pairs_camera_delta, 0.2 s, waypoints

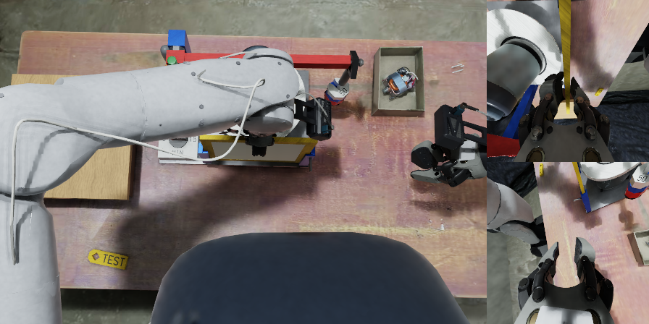R 314 10 833, -77 21 61, 22 -80 55, 30. L 29 -42 862, 0 21 98, -3 98 -21, 10. Camera 1067, 0 -17 -98

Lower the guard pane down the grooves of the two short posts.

R: position x=+0 y=+0 z=+1 rotation rx=+0.5 ry=-0.3 rz=-0.4 grip=-1 | L: position x=+0 y=+0 z=+2 rotation rx=+0.0 ry=-0.1 rz=+0.0 grip=-10
